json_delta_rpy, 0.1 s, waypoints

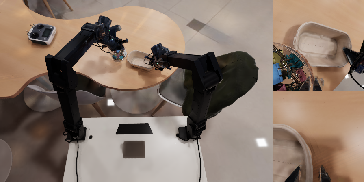R 426 -128 44, 54 9 -84, -33 -89 -31, 24. L 443 68 170, 29 -52 -81, -25 -85 46, 4. Camera -179 -20 849, 46 2 -89, -1 -100 -2

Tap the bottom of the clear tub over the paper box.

{"right": {"position": {"x": -15.3, "y": -1.2, "z": 28.0}, "rotation": {"roll": 0.2, "pitch": 0.0, "yaw": -1.0}, "grip": 0.28}, "left": {"position": {"x": -1.0, "y": -1.7, "z": 10.0}, "rotation": {"roll": -1.2, "pitch": -0.6, "yaw": -0.3}, "grip": 0.00}}
